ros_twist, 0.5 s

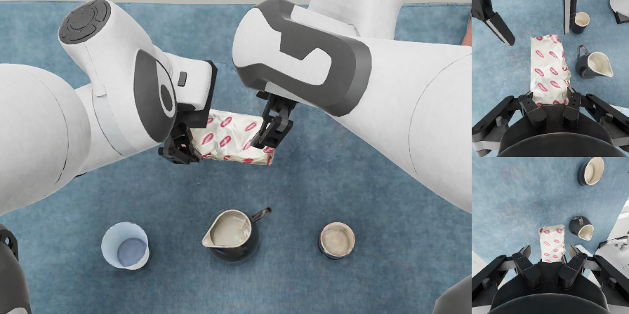R 394 -50 157, -15 37 -92, -97 13 21, 84. L 387 47 108, -6 -34 -94, -99 17 0, 62. Camera 38 -10 1006, 33 0 -94, -1 -100 0

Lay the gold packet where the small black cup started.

right_twist: {linear: {x: 0.001, y: 0.014, z: -0.054}, angular: {x: 0.00, y: 0.00, z: 0.00}}
right_gripper: {position: 0.085}
left_twist: {linear: {x: 0.001, y: 0.000, z: -0.001}, angular: {x: 0.00, y: 0.00, z: 0.00}}
left_gripper: {position: 0.022}
